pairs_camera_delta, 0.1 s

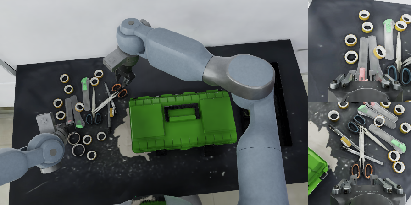R -130 -74 1013, -23 40 89, -70 -70 14, 30. L -334 81 1007, -11 -17 98, 97 -23 7, 33. Camera 1014, 0 -30 -95

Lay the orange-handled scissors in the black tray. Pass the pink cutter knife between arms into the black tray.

R: position x=-1 y=+5 z=+12 rotation rx=+0.0 ry=+0.1 rz=-0.1 grip=+1 | L: rotation rx=-0.1 ry=+0.0 rz=+0.1 grip=+1
